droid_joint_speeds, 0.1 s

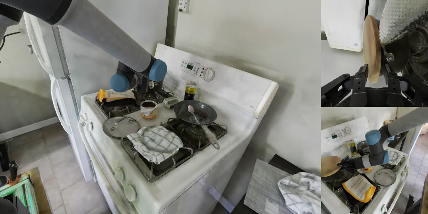R joints -171 -56 92 -17 63 -99, 683 359 137, 76 58 -29, -23 -18 -96, 30. Camera 221 -357 492, 55 64 -54, 78 -62 7

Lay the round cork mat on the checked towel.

[0.01, 0.01, -0.01, 0.00, 0.01, 0.00, 0.68]
